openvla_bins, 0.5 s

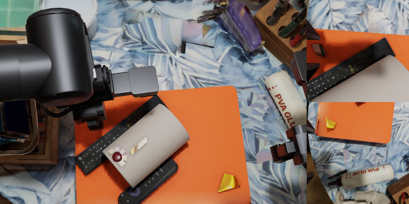R 245 83 774, 0 25 97, 98 -18 5, 62. L -116 19 913, 1 25 97, 16 95 -25, 39. Camera 998, 0 -25 -97

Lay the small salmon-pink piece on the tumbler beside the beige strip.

128 128 128 128 128 128 148 128 128 129 128 128 128 97
